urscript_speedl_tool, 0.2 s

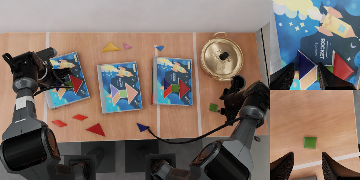R 382 776 94, -1 100 -2, -23 -2 -97, 44. L -239 812 178, 10 100 -1, 93 -9 36, 39. Camera 853, 7 98 19, 100 -7 0

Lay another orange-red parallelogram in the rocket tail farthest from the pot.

speedl(in_tool([0.000, 0.000, 0.000, 0.00, 0.00, 0.00]), a=5) # right
rq_move(141) # right
speedl(in_tool([-0.093, -0.032, -0.029, 0.06, 0.05, -0.44]), a=5) # left
rq_move(159) # left
